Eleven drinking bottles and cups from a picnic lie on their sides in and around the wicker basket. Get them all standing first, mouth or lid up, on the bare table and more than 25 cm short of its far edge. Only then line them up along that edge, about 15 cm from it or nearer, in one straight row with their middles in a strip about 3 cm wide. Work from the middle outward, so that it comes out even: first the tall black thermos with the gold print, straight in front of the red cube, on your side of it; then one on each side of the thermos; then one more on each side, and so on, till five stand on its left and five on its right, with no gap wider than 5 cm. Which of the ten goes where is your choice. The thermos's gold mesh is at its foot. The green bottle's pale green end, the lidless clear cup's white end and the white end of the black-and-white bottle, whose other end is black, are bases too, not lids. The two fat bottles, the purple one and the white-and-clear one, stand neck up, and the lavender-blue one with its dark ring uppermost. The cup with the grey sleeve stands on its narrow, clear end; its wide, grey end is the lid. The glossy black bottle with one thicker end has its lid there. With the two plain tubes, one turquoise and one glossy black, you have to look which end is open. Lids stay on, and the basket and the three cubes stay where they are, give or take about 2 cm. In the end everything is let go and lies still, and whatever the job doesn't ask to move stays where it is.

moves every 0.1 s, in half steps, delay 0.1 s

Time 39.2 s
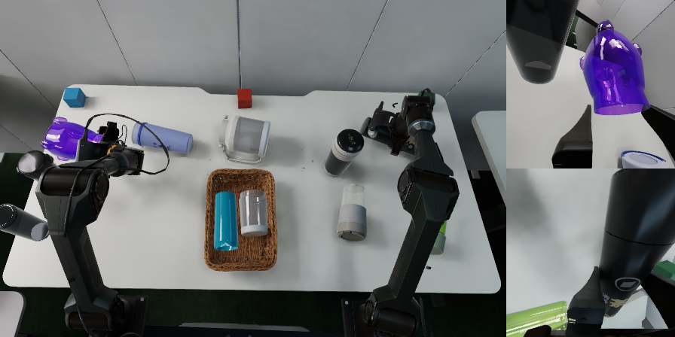C564 R621715381520596519539474589063 L386712370434556550519447583082

R440398541527514532490 L537434495521512463490
R434402536526512529490 L539438496521512463490
R430402534526512529490 L542442495519512462490
R424402532525510527490 L542446495519512462490
R421402530525508527490 L542450495517512462490
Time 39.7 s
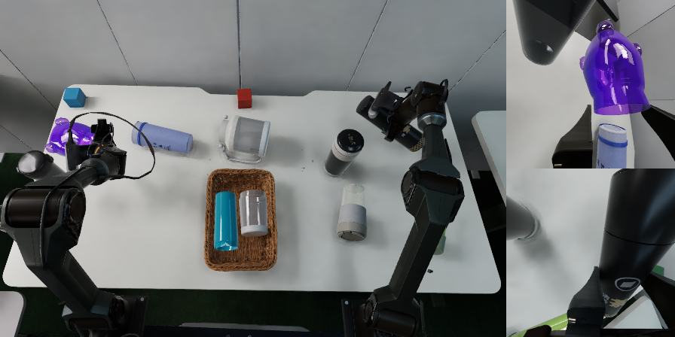C564 R612704386505596529552473581063 L392703367450564559507436576082

R413404529524506526490 L541452492518512460490
R407408526524504526490 L542452490517512462490
R404416523523504523490 L542454488515510461490
R403420520523504523490 L543456486515508461490
R402424522527506523490 L541456481513506460490
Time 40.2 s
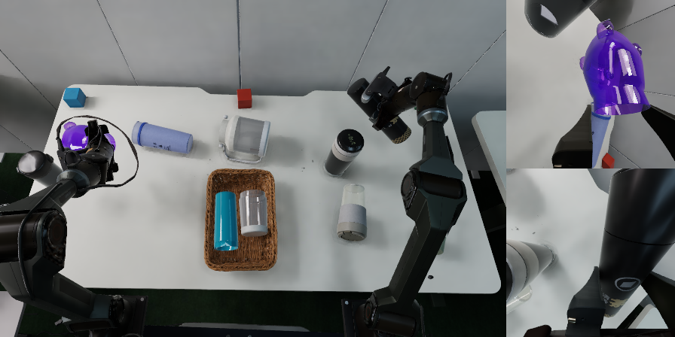C564 R598691390492591540562474574063 L399697363473569567489429569082

R400424523529506524490 L540456479512504459490
R399428525531508523490 L538458473512502459490
R397432524534508522490 L535460470510500458490
R396436522537508521490 L533464466510496458490
R397438520539508522490 L529464465510494458490
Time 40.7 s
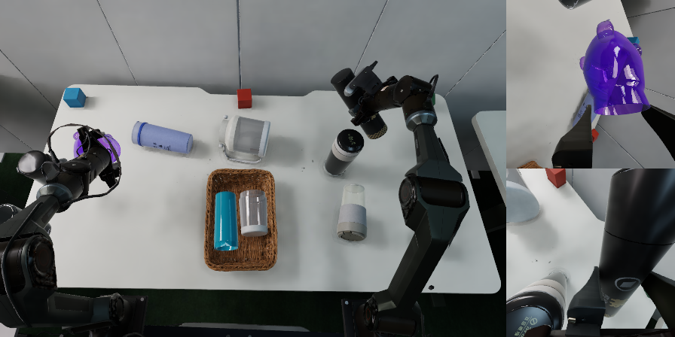C564 R581686391483584551570473567063 L405692356491571569467432566082

R398440518540510522490 L525466463508492458490
R399442516541510521490 L524468460505492459490
R400446512541512521490 L521472459503490460490
R401448506541514521490 L520474456503490460490
R405452497539516520490 L514478454502490461490
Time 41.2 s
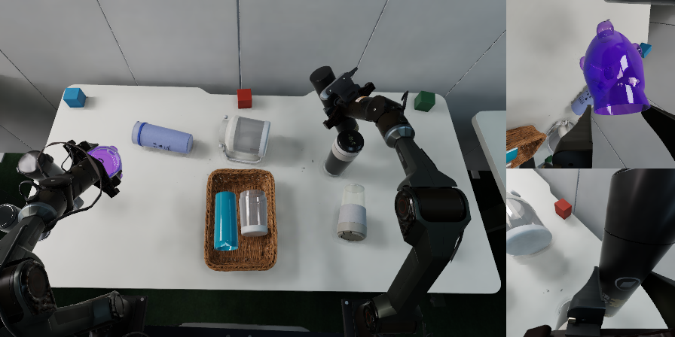C564 R563685391479571567577470557063 L407690346502572570442444559082

R408452490538518519490 L509480451499486462490
R415454480536518518490 L501482448498484464490
R420456473535518520490 L496484446498482466490
R425458467533520519490 L490486445497480468490
R429460464530520520490 L486488443497480468490
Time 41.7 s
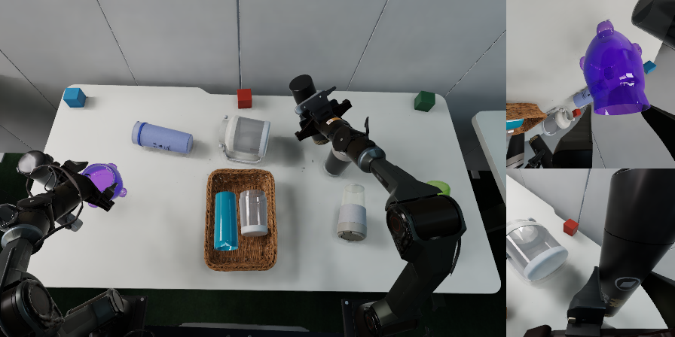C564 R546686385481558579585470543063 L404690334508573568422462550082

R435464460528522521490 L483488444496478470490
R440468458528520521490 L481490445495478472490
R447478457530520526490 L481492445494476473490
R452488455530522531490 L480494447494476473490
R466498459530518535490 L480500447494474475490
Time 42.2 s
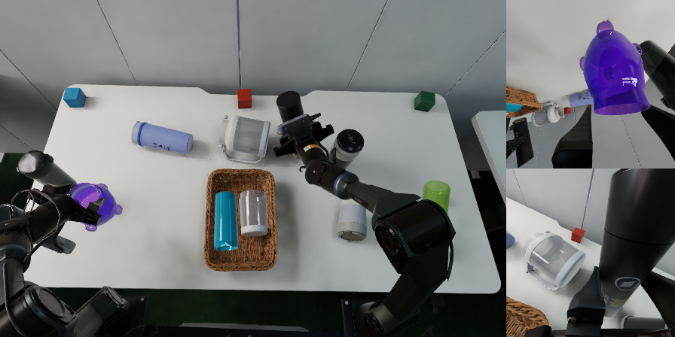C564 R535689373486547587593476527063 L397691321508576565408480534082

R475510463529514537490 L481506450494474475490
R484520471529508539490 L485510456495474476490
R489518480527506538490 L490510467497478477490
R487506490525502533490 L497508481500484480490
R485498500521500522490 L505514494502492486490
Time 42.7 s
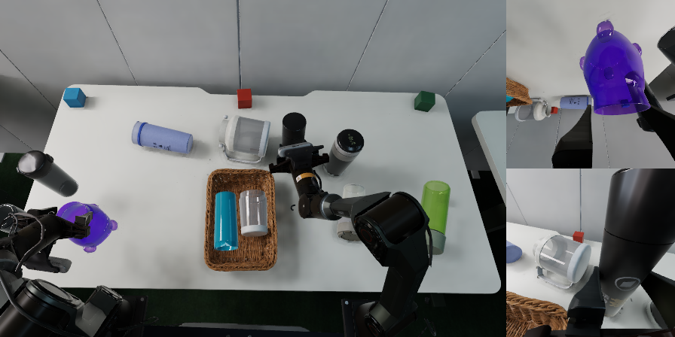C564 R534700365488534593599495515063 L391694311504579562401494514082

R482494505518498513490 L512518503502500490490
R482498505513498506490 L511518509505502494490
R485500504510498502490 L506510511506502496490
R485504504505496502490 L503506512505500498490
R484510502 L503512508
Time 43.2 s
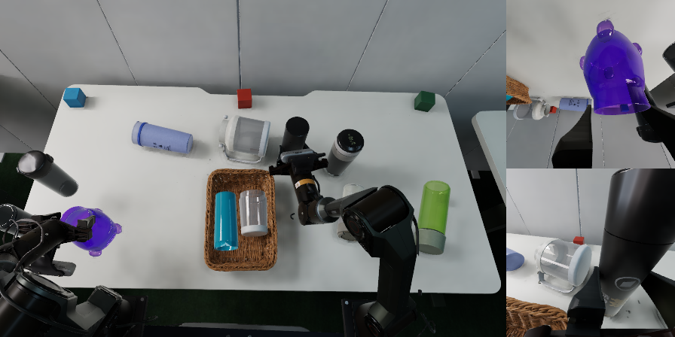C564 R534701365487526596599500513063 L392698310506579562401499512082

R486514502 L504516506
R486514502 L505516504
R487520501 L503518503
R487524501 L501520503
R487524501 L502518501
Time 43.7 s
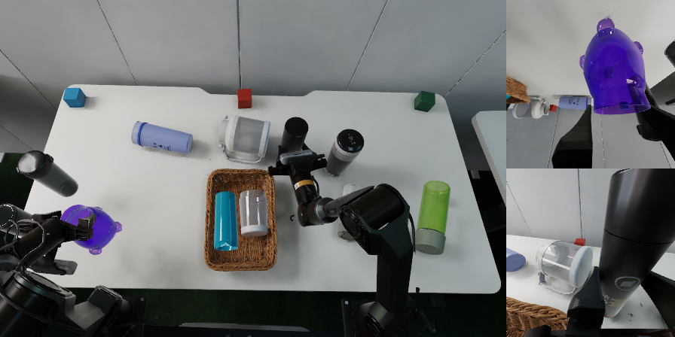C564 R534701365486523596599500514064 L392698311506577564401498512082

R487524499 L503518499
R487524499 L503518497
R487524499494498499490 L502518496
R487524499494498499490 L502518496
R488524497494498499490 L503518497
